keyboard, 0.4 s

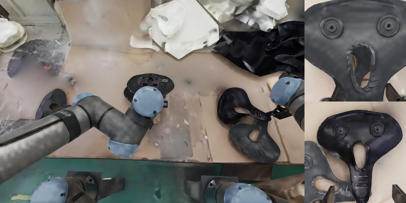R 493 606 274, -12 98 13, 45 -7 89, 86. L -31 605 288, -3 91 41, 100 5 -4, 70. Camera 753, -3 89 45, 100 3 0

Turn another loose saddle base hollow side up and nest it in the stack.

L> a14 f37 w4 x40
